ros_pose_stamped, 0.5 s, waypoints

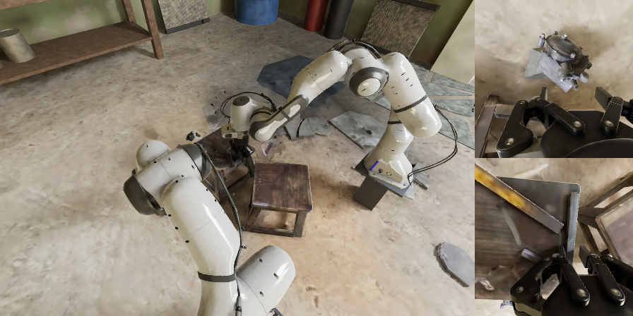R 503 -2 285, 0 -1 -100, -100 -7 0, 34. L 680 332 178, 25 -9 -96, 91 35 21, 89. Camera -89 596 1214, 48 -47 -74, -69 -72 0
right_pose: {position: {x: 0.5033, y: -0.0017, z: 0.2846}, orientation: {x: 0.732, y: -0.681, z: 0.001, w: 0.004}}
right_gripper: {position: 0.0341}
left_pose: {position: {x: 0.6803, y: 0.3318, z: 0.1780}, orientation: {x: 0.569, y: 0.811, z: 0.035, w: 0.131}}
left_gripper: {position: 0.0888}

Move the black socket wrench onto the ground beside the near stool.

right_pose: {position: {x: 0.5026, y: -0.0025, z: 0.2818}, orientation: {x: 0.731, y: -0.682, z: 0.000, w: 0.000}}
right_gripper: {position: 0.0225}
left_pose: {position: {x: 0.6800, y: 0.3319, z: 0.1780}, orientation: {x: 0.568, y: 0.812, z: 0.035, w: 0.130}}
left_gripper: {position: 0.0884}
